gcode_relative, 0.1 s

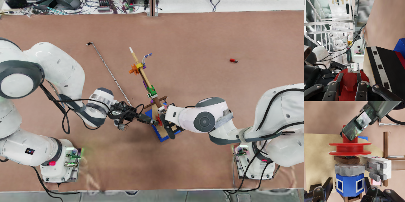R 160 -80 138, 31 21 -93, 82 43 38, 58. L 122 3 142, -36 -93 -8, 10 5 -99, 24. Camera -85 18 1042, 34 0 -94, -1 -100 -1

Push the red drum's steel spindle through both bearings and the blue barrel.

T1 G91 G1 X0.0 Y0.0 Z0.0 A0.0 B0.0 C0.0 S57.6
T2 G91 G1 X2.1 Y-3.9 Z-0.1 A0.0 B0.0 C0.0 S0.0
